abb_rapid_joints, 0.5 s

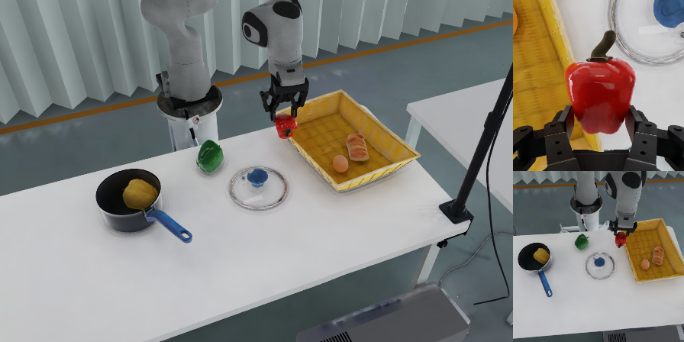R joints 9 -2 9 -144 1 143 -15, 440 144 162, 1 1 -100, -22 -98 -1, 49. Camera 1455 -422 1050, -65 31 -69, 43 90 0
MoveAbsJ [9.1,-1.8,8.9,-144.2,0.9,143.3,-15.1], vmax, fine, tool0;
g_MoveTo 48.8;

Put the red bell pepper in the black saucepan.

MoveAbsJ [-0.7,-5.0,0.7,-145.0,1.1,141.5,2.7], vmax, fine, tool0;
g_MoveTo 8.7;
